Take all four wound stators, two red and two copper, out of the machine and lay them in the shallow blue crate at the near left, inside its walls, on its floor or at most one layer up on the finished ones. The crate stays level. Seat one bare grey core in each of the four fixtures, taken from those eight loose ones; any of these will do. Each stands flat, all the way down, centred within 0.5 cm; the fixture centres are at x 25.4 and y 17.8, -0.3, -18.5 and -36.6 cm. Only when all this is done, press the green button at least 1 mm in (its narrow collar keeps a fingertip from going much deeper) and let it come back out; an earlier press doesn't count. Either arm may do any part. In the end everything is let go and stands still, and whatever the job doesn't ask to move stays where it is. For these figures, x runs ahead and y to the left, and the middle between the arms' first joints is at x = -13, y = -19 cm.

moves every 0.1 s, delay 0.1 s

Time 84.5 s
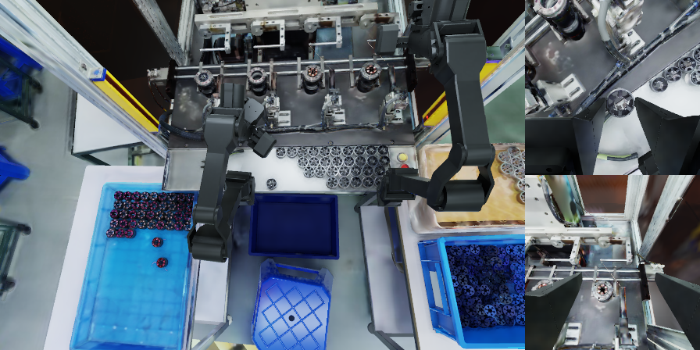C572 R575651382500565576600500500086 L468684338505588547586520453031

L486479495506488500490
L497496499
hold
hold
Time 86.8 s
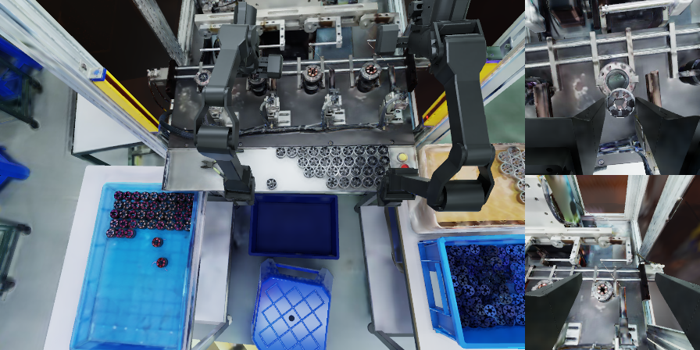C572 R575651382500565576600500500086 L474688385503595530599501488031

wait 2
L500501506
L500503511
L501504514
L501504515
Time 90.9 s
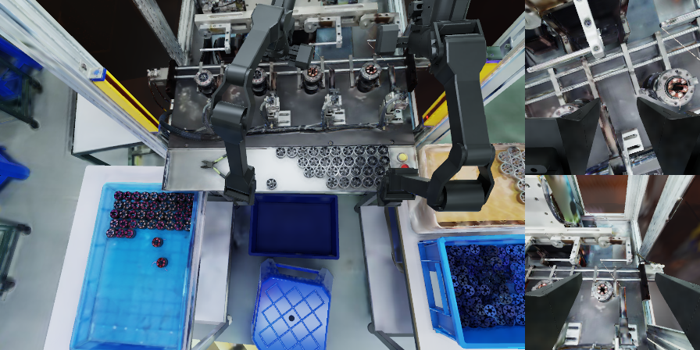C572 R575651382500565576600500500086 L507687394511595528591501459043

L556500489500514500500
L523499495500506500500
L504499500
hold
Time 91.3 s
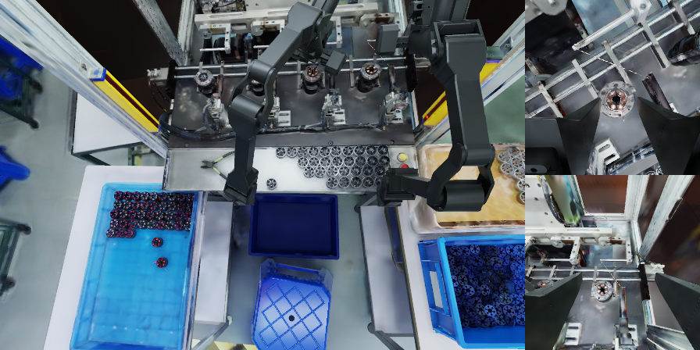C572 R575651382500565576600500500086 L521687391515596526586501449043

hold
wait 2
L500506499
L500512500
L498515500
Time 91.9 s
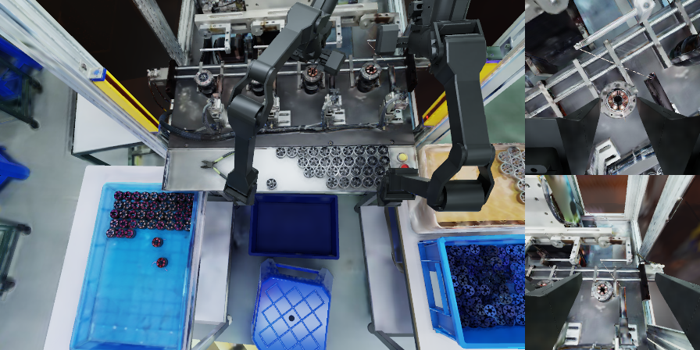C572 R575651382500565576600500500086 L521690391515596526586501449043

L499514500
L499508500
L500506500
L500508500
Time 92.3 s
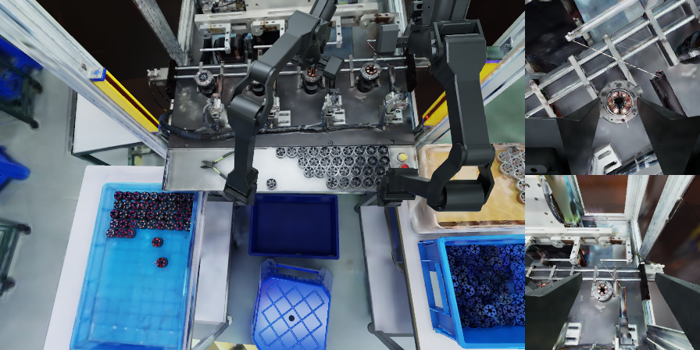C572 R575651382500565576600500500086 L520694391515596526586501449043

L500508500
L500505500
L499503500500500500460
L500502500500500500460
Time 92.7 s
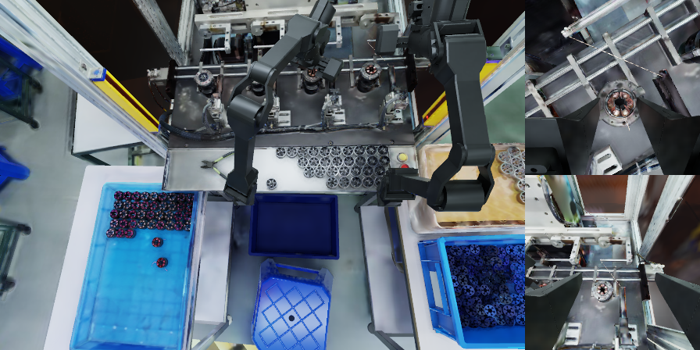C572 R575651382500565576600500500086 L521695391516595526586500448030

L499502500500500501470
L499502499500500501473
L500502499500500500473
L499502500499500500473
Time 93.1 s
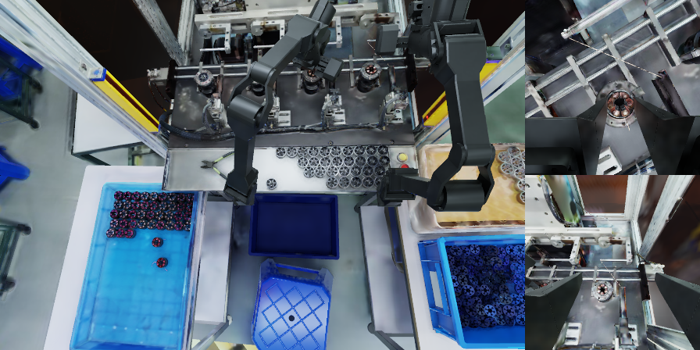C572 R575651382500565576600500500086 L520695391515595527586501449027

L499497500
L499491500
L500487500
L501483500
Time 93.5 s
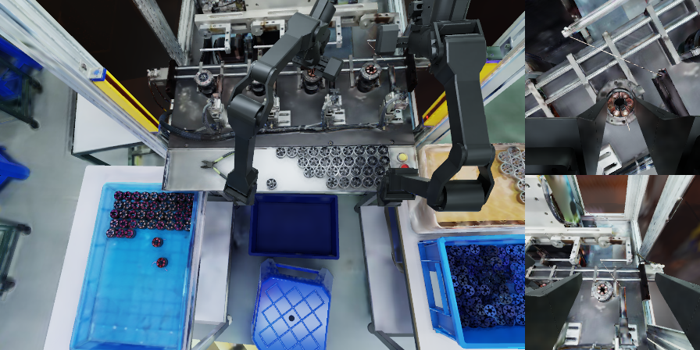C572 R575651382500565576600500500086 L520694391514596525586500449027

L501482501
L500482501
L500486501
L501493500
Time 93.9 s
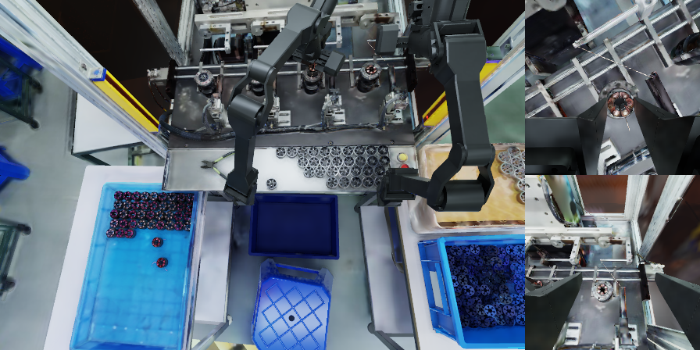C572 R575651382500565576600500500086 L520688391514596525586500449027

L500497500
L500498501
L500498501
L501498500
L501497500
L500497501
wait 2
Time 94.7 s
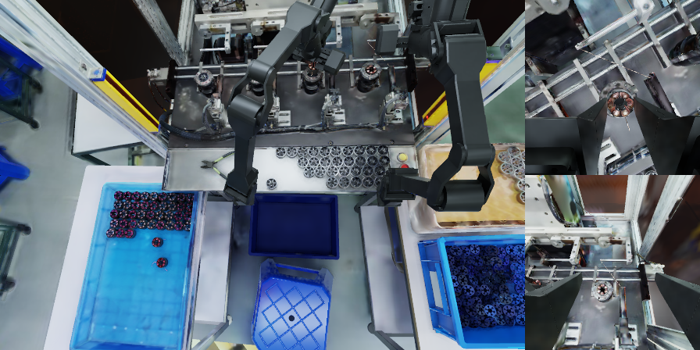C572 R575651382500565576600500500086 L520687391515596525586500449027

hold
L497498501501499500490
L486496503501496500490
L471492506502493499490
L456489509502489499490
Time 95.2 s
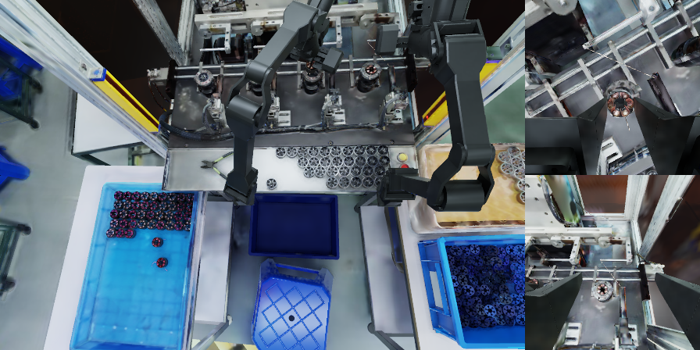C572 R575651382500565576600500500086 L515686392514595528588501453027

L444486508503486499490
L433484504504483498490
L424483498505481498490
L417483492505479499490
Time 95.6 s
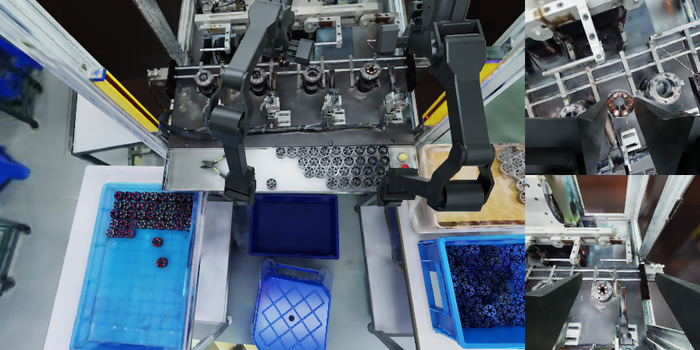C572 R575651382500565576600500500086 L489679394509593536597501474027

L414484483505477499490
L413486474506475500490
L416488465506474500490
L422491456506474501490
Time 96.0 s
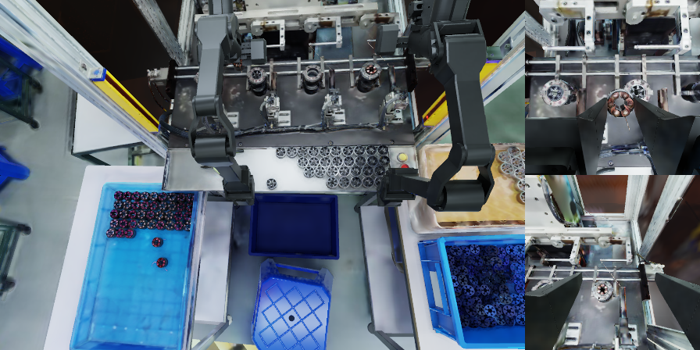C572 R575651382500565576600500500086 L455673384495590544600501508027

L428494449507474502490
L436497444506474502490
L445500442506474502490
L454502441505475503490
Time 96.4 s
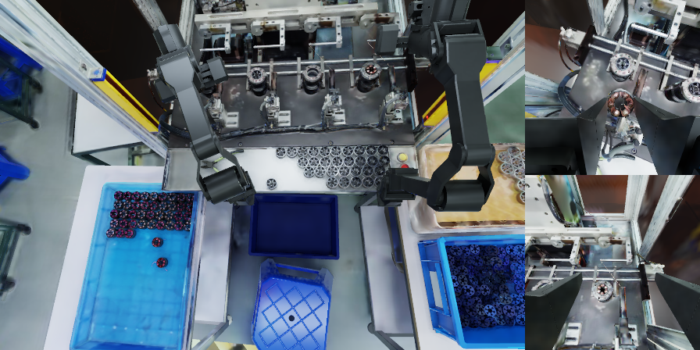C572 R575651382500565576600500500086 L429670362476585547590502544027

L464504443505476504490
L472506446504477504490
L479508451504479503490
L485508456503482503490
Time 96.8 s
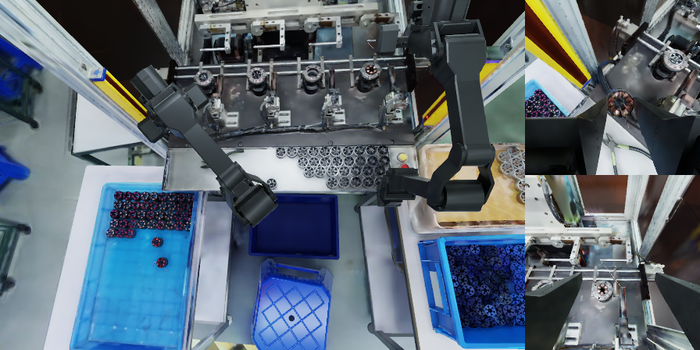C572 R575651382500565576600500500086 L418672340457580541572503570027

L489507463502485503490
L493507471502488503490
L495506479501491502490
L497503488501494501490
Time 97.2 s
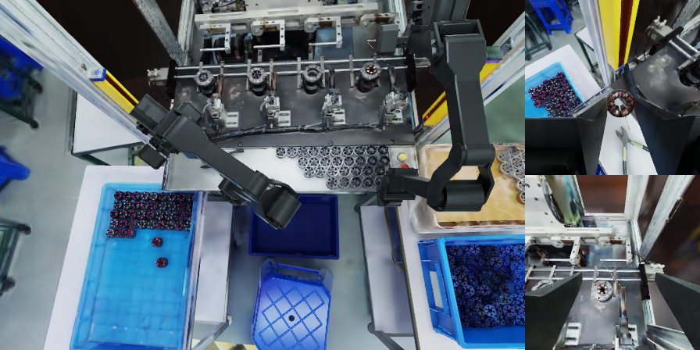C572 R575651382500565576600500500086 L414675328447577535558503582027

L499501495
hold
hold
hold
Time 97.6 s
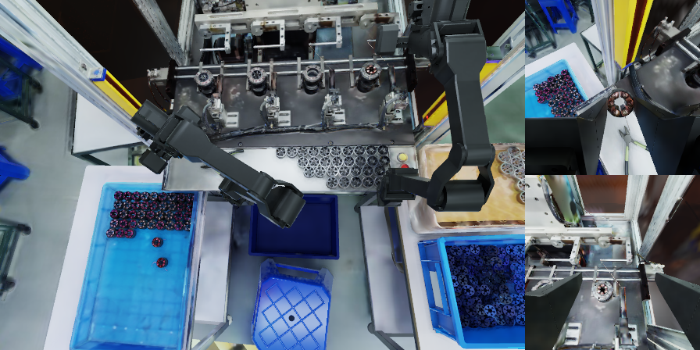C572 R575651382500565576600500500086 L414675327446577534556503583027

hold
L498502500
L489506497499496498490
L477512493498491497490
L466519487498487496490
L458527479498484495490
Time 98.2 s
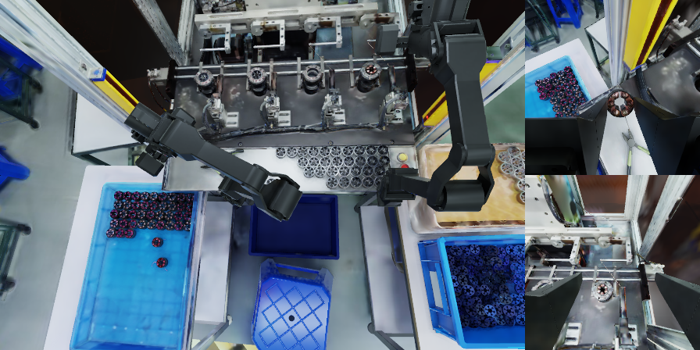C572 R575651382500565576600500500086 L406680324446579527547502588027

L454534470497481493490
L454541460497478493490
L457548449498476492490
L463554440499475491490
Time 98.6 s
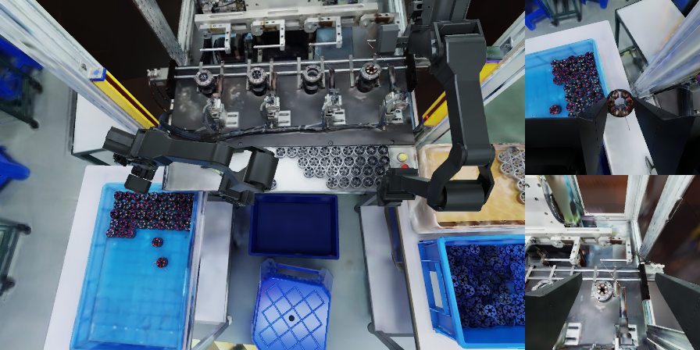C572 R575651382500565576600500500086 L389696309449586508520502598027

L473557434500475491490
L484559430501475491490
L496559431501476492490
L506556435501477492490
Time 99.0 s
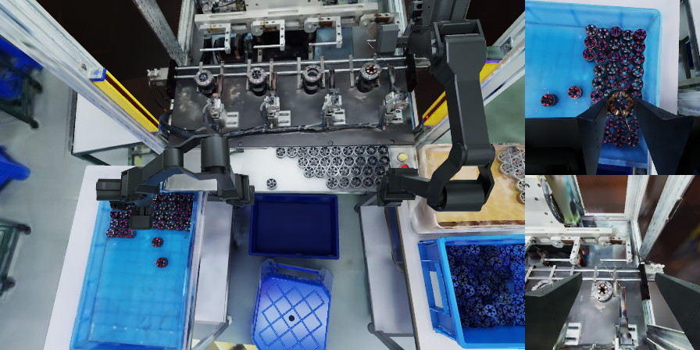C572 R575651382500565576600500500086 L382719282460591493485501599027

L514552443502480493490
L518546452502482494490
L520538462502485495490
L517528474502489496490
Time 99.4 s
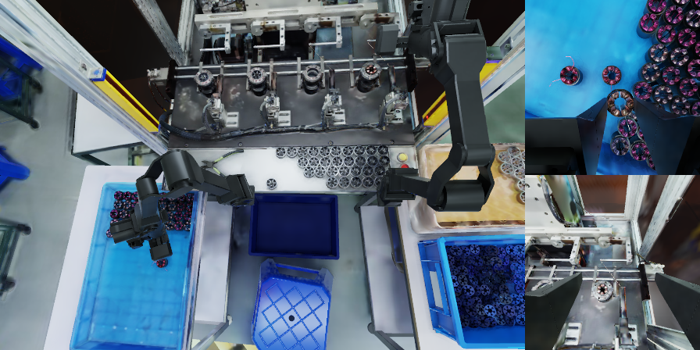C572 R575651382500565576600500500086 L389738263471595487461501592027

L510516485501493498490
L504507495
L501502499
hold
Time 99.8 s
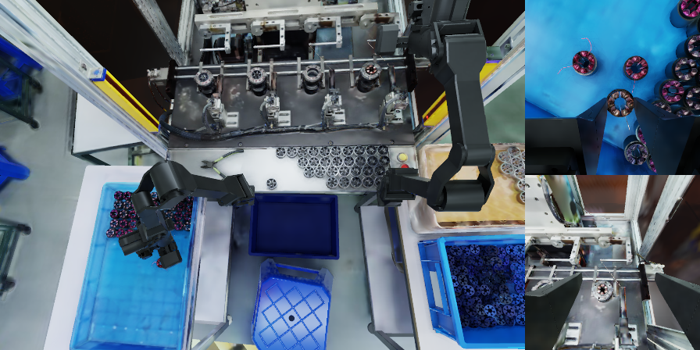C572 R575651382500565576600500500086 L392742259473595486455501589027

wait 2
L501504500
L500507500
L500507500
L500507500
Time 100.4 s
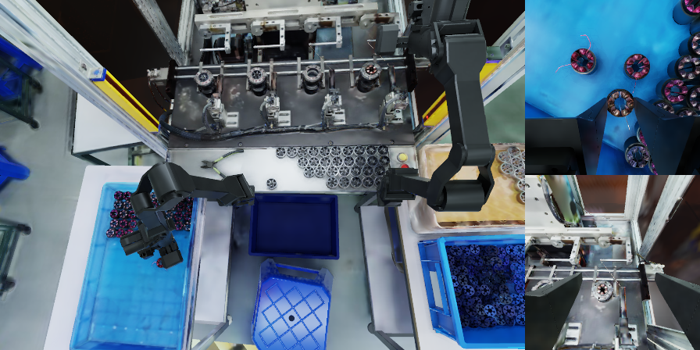C572 R575651382500565576600500500086 L392744259473595486455501589027

L500506500
L501504500
L500504500
L500504500
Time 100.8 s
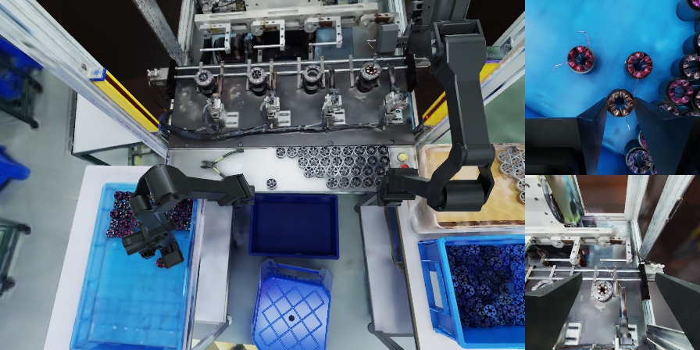C572 R575651382500565576600500500086 L392746259474595486455501589027

L500503500500500500518
L500501500500500500518
L500500500500500500517
hold
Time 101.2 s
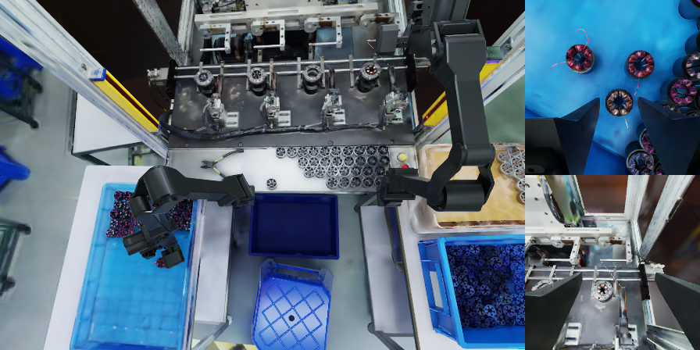C572 R575651382500565576600500500086 L392746259474595486455501589045

hold
hold
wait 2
L500494500
L500488500
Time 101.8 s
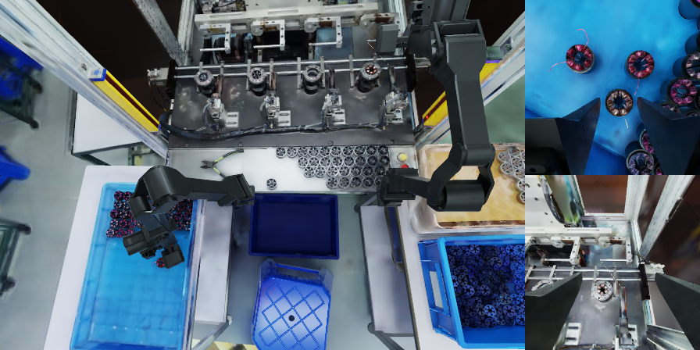C572 R575651382500565576600500500086 L392746259473595486455501589044

L500485500
L500489500
L500495500
hold
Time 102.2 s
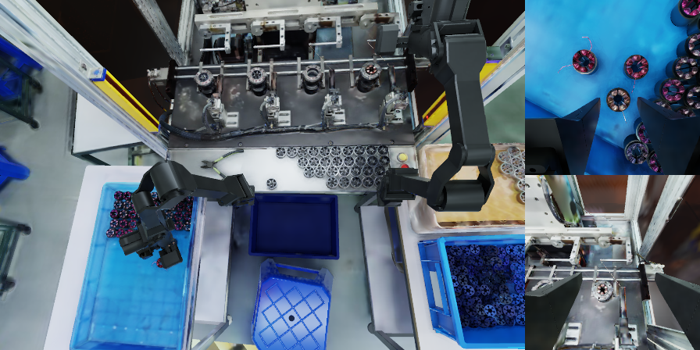C572 R575651382500565576600500500086 L392741259474595486455501589044

hold
hold
L499498502500501500500
L494492508500504500500
L490486518500508501500
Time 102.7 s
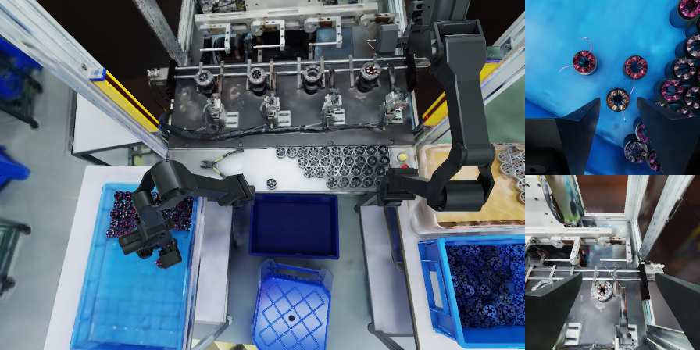C572 R575651382500565576600500500086 L392740260473595486456501590044

L486478529499512501500
L485471539499516501500
L486465548499520501500
L491460556499522502500
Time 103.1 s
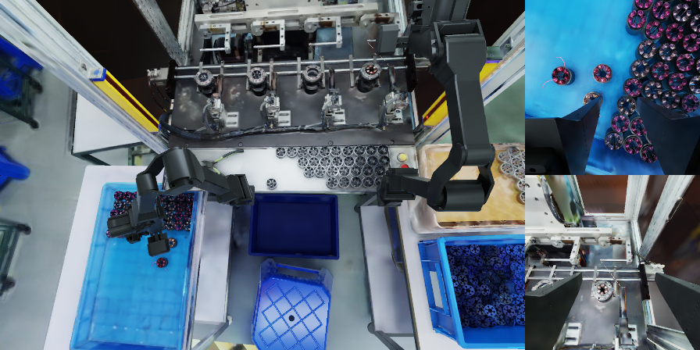C572 R575651382500565576600500500086 L386729274469595491476502597044

L498455563499524502500
L508452568499526502500
L518449570499528503500
L530450568499530503500
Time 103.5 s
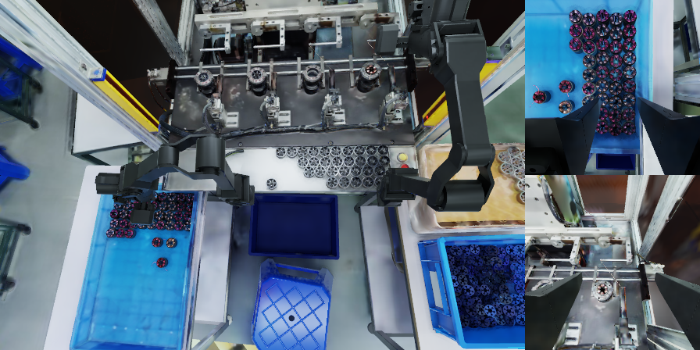C572 R575651382500565576600500500086 L387710300465594502512503599044

L541450563499530503500
L552452555499530502500
L560455545500530502500
L565459533500530503500
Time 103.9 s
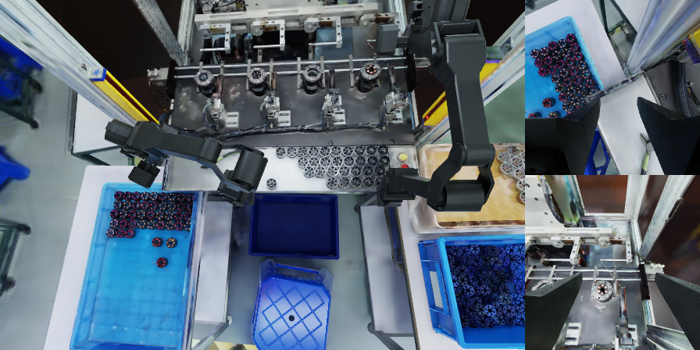C572 R575651382500565576600500500086 L406691323465592516552505586044

L567464521500529503500
L565469509501527503500
L561475498501525502500
L555481490501523502500
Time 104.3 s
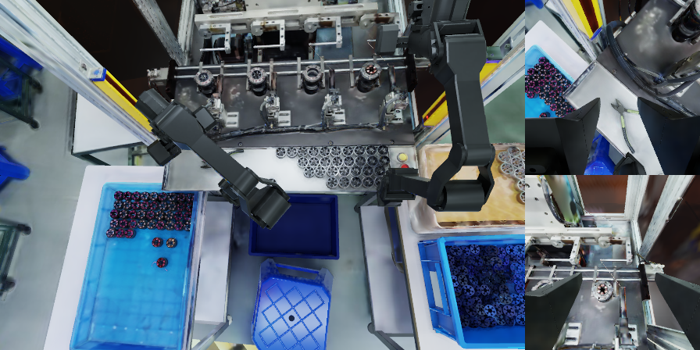C572 R575651382500565576600500500086 L431678328470591530580507560044

L547486486501521502500
L538490484501518502500
L529493484500514501500
L520496487500510501500
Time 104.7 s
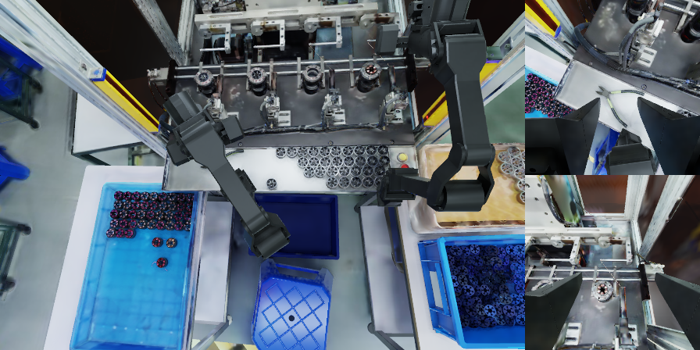C572 R575651382500565576600500500086 L448673322477589539592508537044

L511498492500506500500
L504499497
hold
hold
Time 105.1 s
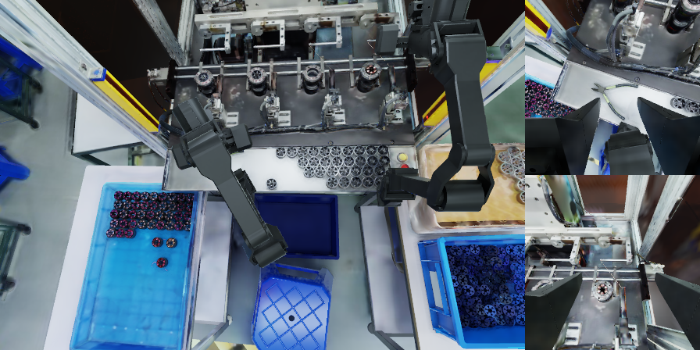C572 R575651382500565576600500500086 L450672320478589540594508532044

hold
hold
L501501502
L502504506500504500500
L505508513499508499500
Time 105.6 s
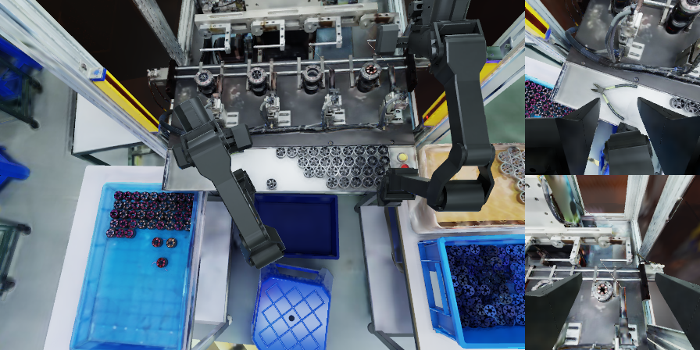C572 R575651382500565576600500500086 L450672321478589541594509532044

L509513519499513498500
L514517524498516498500
L519521526498518498500
L527524526497521498500
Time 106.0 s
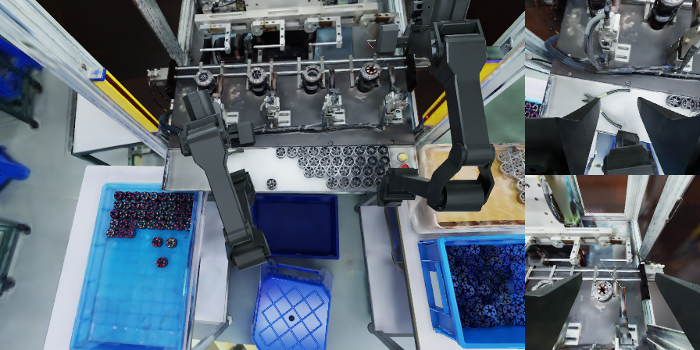C572 R575651382500565576600500500086 L456678330490590542599507510044

L533527523497522498500
L538530519496523498500
L542531514496523499500
L545532507496523499500
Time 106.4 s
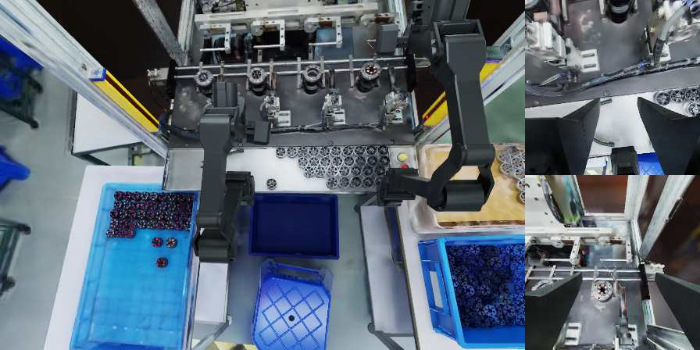C572 R575651382500565576600500500086 L470690338505593537597504478044

L545532499497523499500
L541530494497521500500
L536528489497520500500
L531525487497517500500
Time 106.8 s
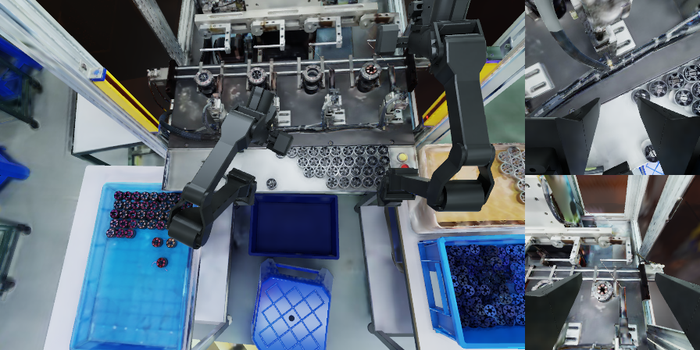C572 R575651382500565576600500500086 L486703336515594529587502450044

L524521486498514501500
L518515489499510501500
L510509493499506500500
L503504497
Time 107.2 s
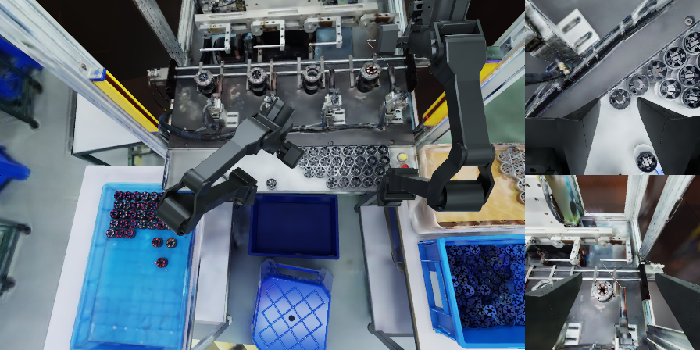C572 R575651382500565576600500500086 L493709332519595525578501437044

L500502499
hold
hold
hold
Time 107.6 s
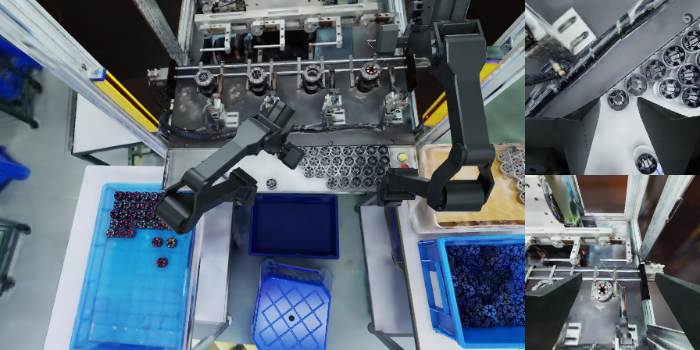C572 R575651382500565576600500500086 L493709332519595525578501437044

hold
L500506499
L499512498
L499514498
L499512499
L499511500
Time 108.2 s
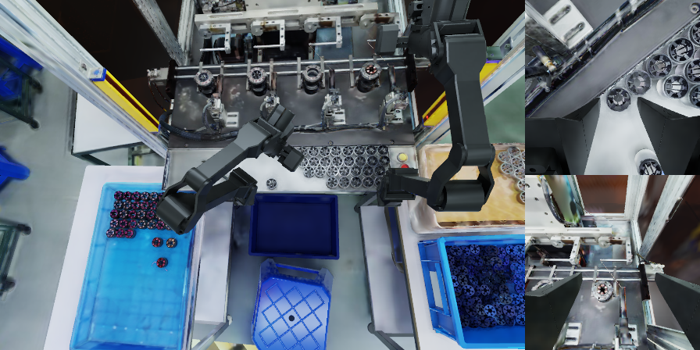C572 R575651382500565576600500500086 L493714331519595525578501437044

L500511500
L500507500
L500505500
L500505500
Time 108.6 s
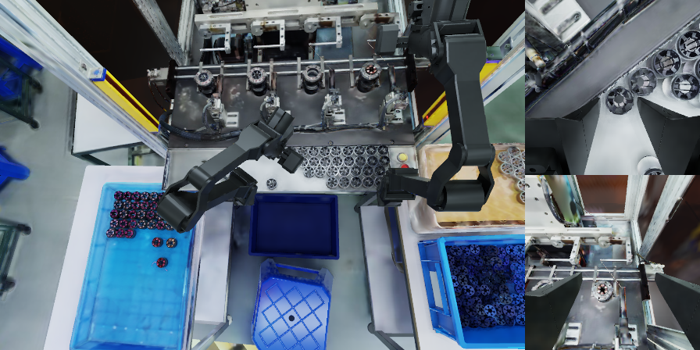C572 R575651382500565576600500500086 L493717331519595525578501437044

L500504500500500500460
L501501500500500500460
L499501500500500501467
L500501500500500501469
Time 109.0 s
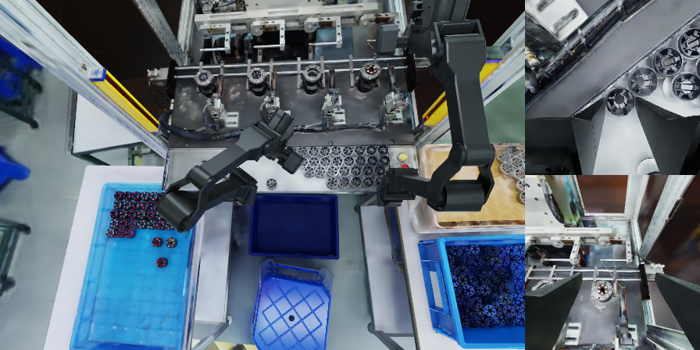C572 R575651382500565576600500500086 L493718331519595524577501437032

L500501500500500500469
L500500500500500500469
L500495500
L500489500
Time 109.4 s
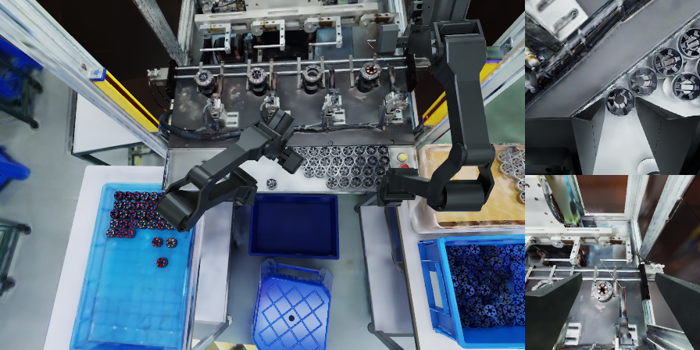C572 R575651382500565576600500500086 L493718331519595524578501437032

L500484500
L500484500
L500485500
L500489501
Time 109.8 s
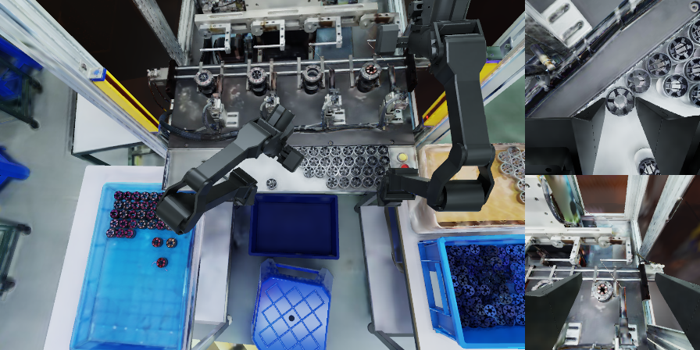C572 R575651382500565576600500500086 L493712331519595524577501437032

L500494501
hold
hold
hold
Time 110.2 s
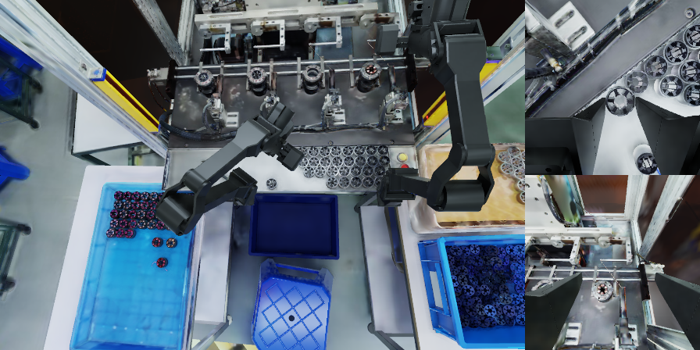C572 R575651382500565576600500500086 L493710331519595524578501437032

L503489499501500498490
L506467495504498493490
L505450490507498489490
L502457489506498490490
L500479494503499495490
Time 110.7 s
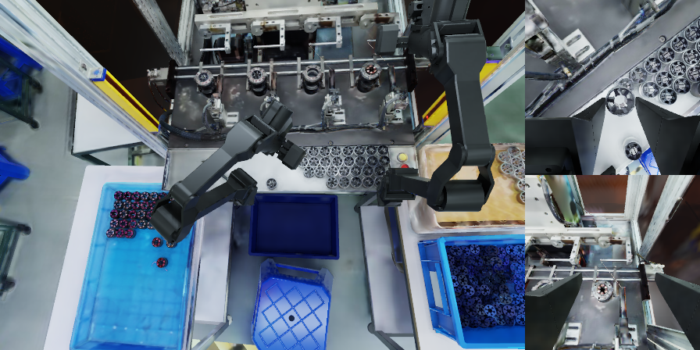C572 R575651382500565576600500500086 L494695328528590532579497438032

L500496498
hold
hold
hold
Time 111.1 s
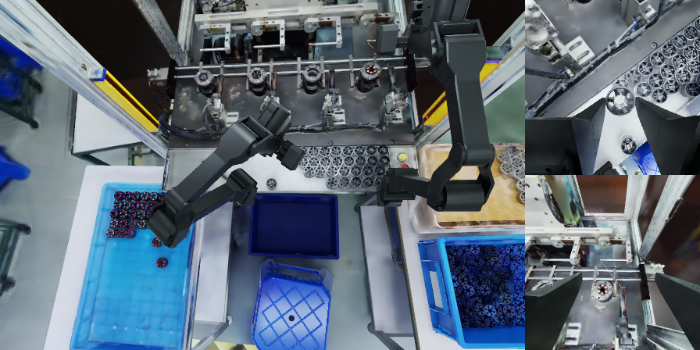C572 R575651382500565576600500500086 L494694328529590532579496439032

hold
L501498502
L503494505
L506488511499499501490
L510484517499499502490
L514481524499498502490
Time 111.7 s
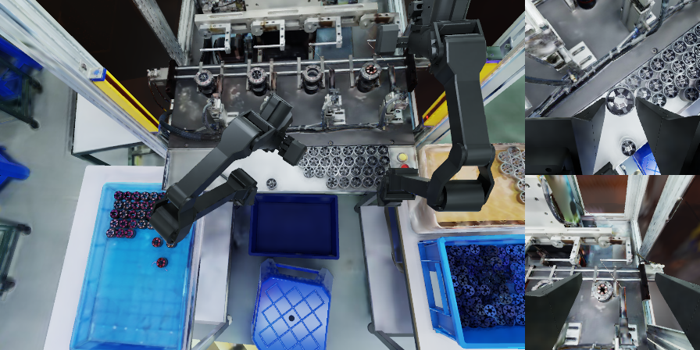C572 R575651382500565576600500500086 L497690332528591532580497440032

L517480529499498502490
L519480535499498503490
L520483540498498503490
L521486545498497503490
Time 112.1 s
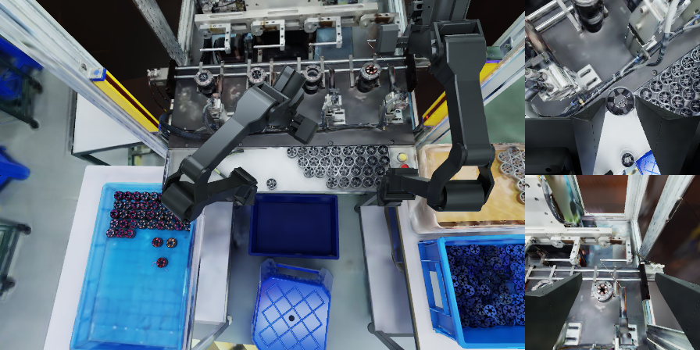C572 R575651382500565576600500500086 L504683346523592531582498443032

L521491548498497503490
L521496549498498503490
L518501550498497502490
L516505548498497502490
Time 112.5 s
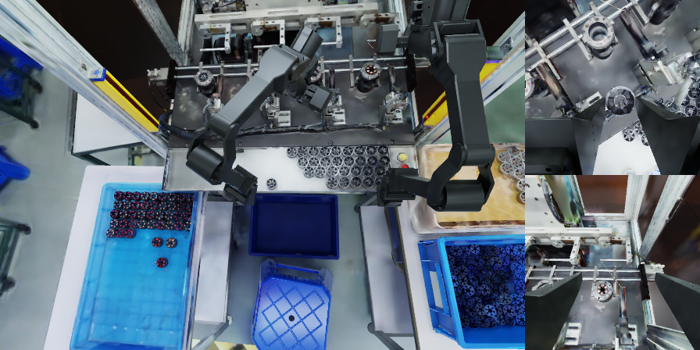C572 R575651382500565576600500500086 L512682365518594529584500446032

L514508544498498502490
L511510539499499502490
L508511532499499502490
L506509524
